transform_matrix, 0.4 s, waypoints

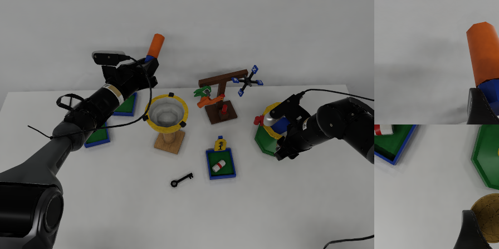R 325 -194 155, 23 10 -97, 57 -82 5, 35. L 523 141 252, 81 -56 -15, -48 -79 37, 27. Camera 18 67 782, 52 -2 -86, -4 -100 0
right matrix: 0.788 0.573 0.226 0.325 0.567 -0.818 0.097 -0.194 0.240 0.052 -0.969 0.155; gripper: 0.035
left matrix: 0.325 -0.484 0.813 0.523 0.226 -0.795 -0.563 0.141 0.918 0.367 -0.149 0.252; gripper: 0.027

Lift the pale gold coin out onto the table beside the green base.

right matrix: 0.709 0.688 0.154 0.286 0.687 -0.723 0.073 -0.172 0.162 0.054 -0.985 0.055; gripper: 0.031
left matrix: 0.321 -0.488 0.811 0.523 0.227 -0.792 -0.567 0.141 0.919 0.366 -0.143 0.253; gripper: 0.000
